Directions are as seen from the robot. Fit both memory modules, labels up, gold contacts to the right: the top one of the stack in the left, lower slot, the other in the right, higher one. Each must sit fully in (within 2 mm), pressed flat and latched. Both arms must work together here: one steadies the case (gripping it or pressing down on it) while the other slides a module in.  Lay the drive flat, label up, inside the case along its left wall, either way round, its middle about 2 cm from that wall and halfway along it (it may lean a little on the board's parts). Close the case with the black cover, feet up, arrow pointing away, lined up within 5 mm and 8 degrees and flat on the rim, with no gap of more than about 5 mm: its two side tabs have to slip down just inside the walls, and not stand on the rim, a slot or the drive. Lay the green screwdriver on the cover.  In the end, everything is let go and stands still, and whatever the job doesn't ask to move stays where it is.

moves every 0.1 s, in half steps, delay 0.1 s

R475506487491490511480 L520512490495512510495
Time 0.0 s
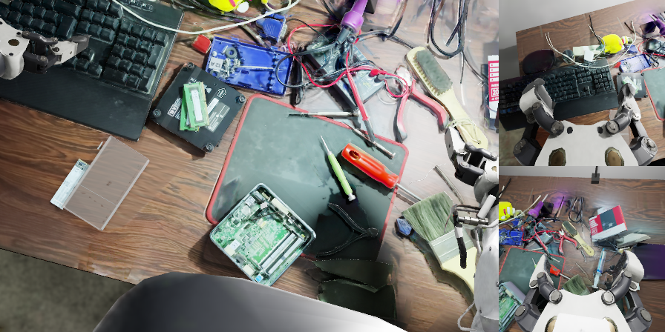C579 R576711304512558581599501484121e557705182 L431704344540557572587501451120e401698226

R448512474482482524480 L540522481487524519495
R433512464476476532460 L558528476483532526489
R423512461473472535470 L565530474482536529492
R421512459471472536460e544490516 L569532473482540529488e455468564
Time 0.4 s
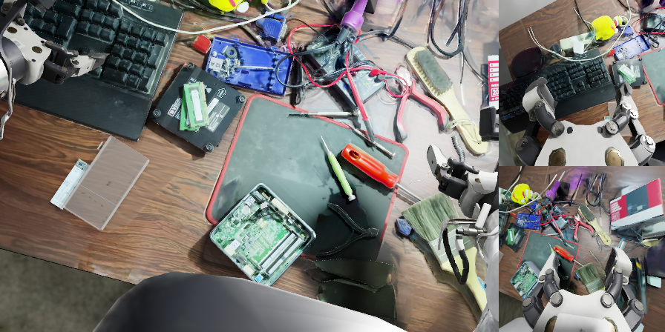C579 R564714298489569571598519497085e558705184 L439709339542569558577507436112e398695232

R423516459471472536468e554486513 L567532473482540531492e451460573
R426520456469470535460 L560536471481538533488
R423520459469472536466 L565532472482538531492
R422530457471472534461 L567538473482538531489e504466582
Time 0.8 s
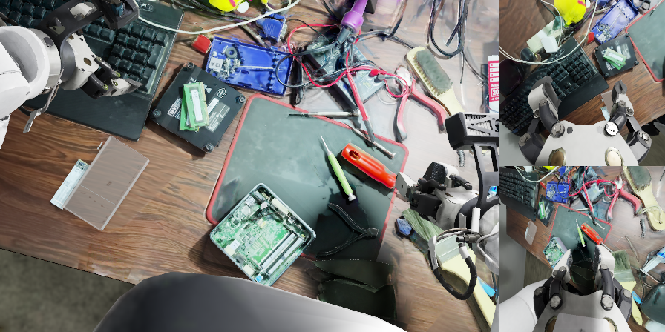C579 R546717289455574550588547510033e567702187 L452716333539585536555510417098e392689245

R419540453471470534475e548478506 L569548473482538529493e498450590
R416558450471472534491e527488506 L565564472482536531491
R416572450472474532500 L565574472484534530494
R424566456475478527500 L561566475486528523494e542474563
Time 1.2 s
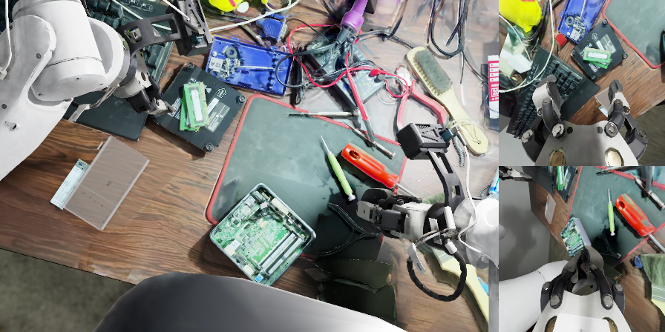C579 R529725280429567524571569515000e575699188 L466728327527595515530507405087e395683261

R435550465480482523500e503498516 L548554479489524518500e539476553
R461530481488490514500e521490513 L531534491493516512500
R481524487492494507500 L521522494494510508500
R492510494 L510508497497504505500e505486517
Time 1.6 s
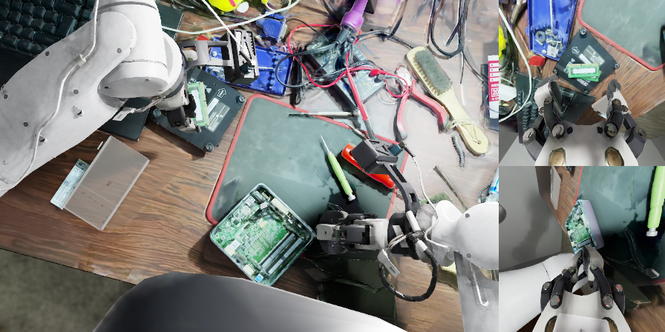C579 R518734273419558508559580513000e575699191 L474738323518598505515502401083e402679270

R498504499e509494503 L504502499e495486512
Re511494503 L499498504
hold
hold
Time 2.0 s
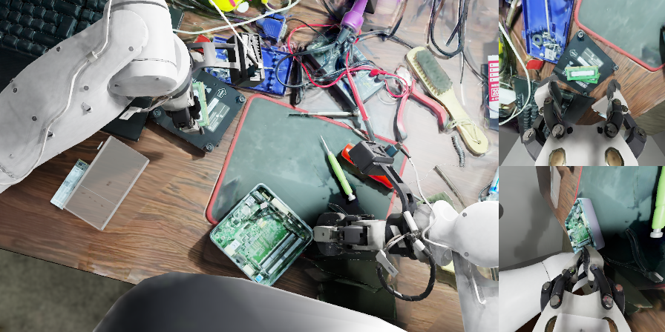C579 R517735273418557507558581513000e576699191 L475738322516599504514501401083e403678272

hold
R498508499 L498512501
R495514497 L498522501
R495514497e526486503 L496526499
R494512495e535480504 L497522497e486476515
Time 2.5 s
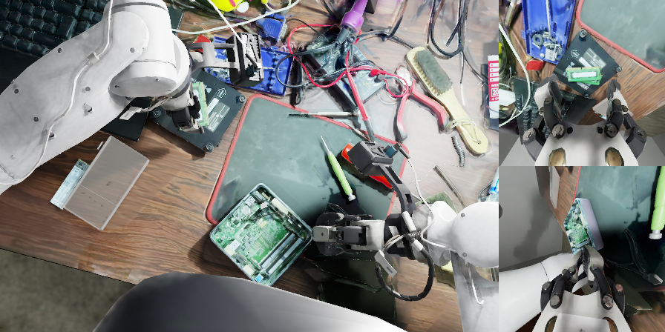C579 R517736273418557507557581513000e577698191 L475741323516599504514502401083e403678272

R501512496 L499518498e483470520
R499508498 L493510504
R500508500e525484507 L498510501
R500510500e531480507 L498512501
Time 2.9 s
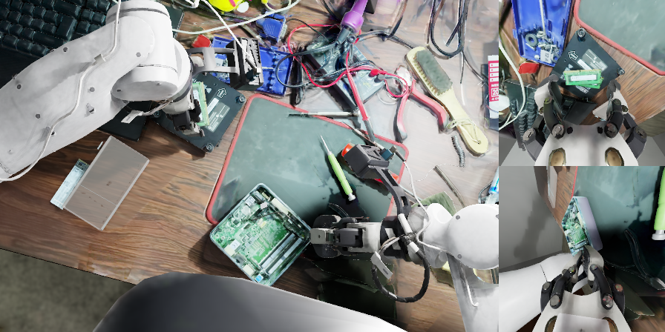C579 R516738273418557507557581512000e581696192 L475744323516599504513502401083e402675274

R503514497 L498516501e493482511
R501508498 L499512498e492478515
L494502502
Re511492503
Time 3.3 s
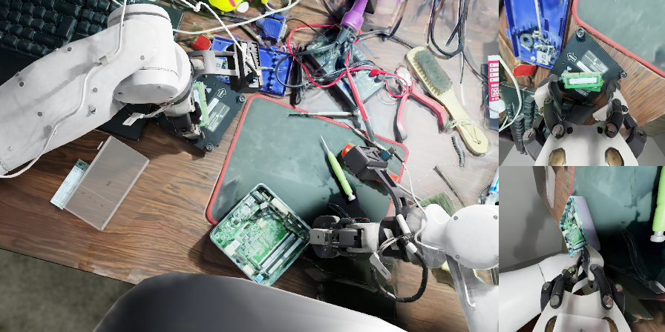C579 R516740272418557507558581513000e584694192 L475746323516599504514501401083e401673275

Re511492503
hold
hold
hold
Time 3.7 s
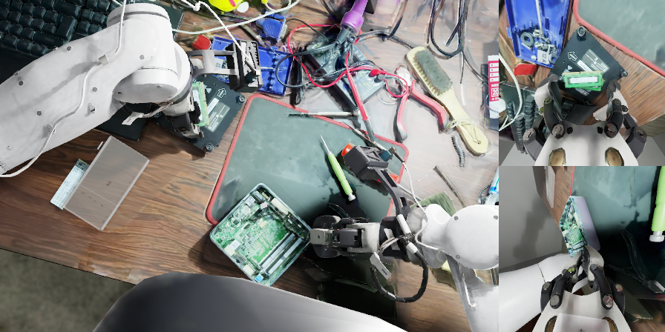C579 R516740273418557507558581513000e585693193 L474746323516599504514502401083e401672275

L502500499502502499494
L502502499501502498494
L500502500499502498467
L498502499500500500470e497492505
L500500500500500500481
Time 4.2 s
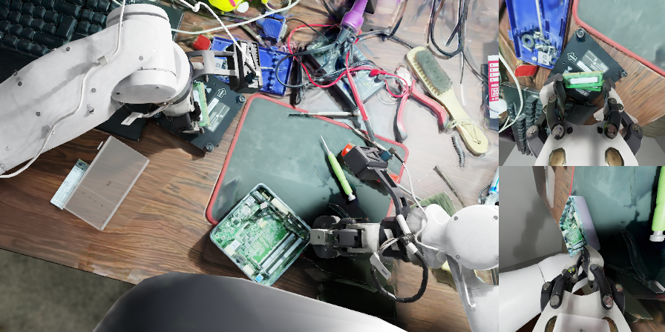C579 R516740272418557507558581513000e585693193 L475746323517598504513502401066e400672275

L500500500500502500485
L500500500500500500484
L501500502500500500485
L500492500
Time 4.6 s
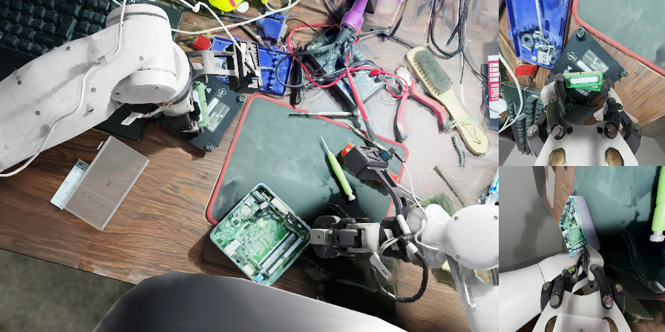C579 R516740272418557507558581513000e585693193 L475746323517598504513502401064e400671276

L500482500
L505466494
L509454489
L508468493e491476513
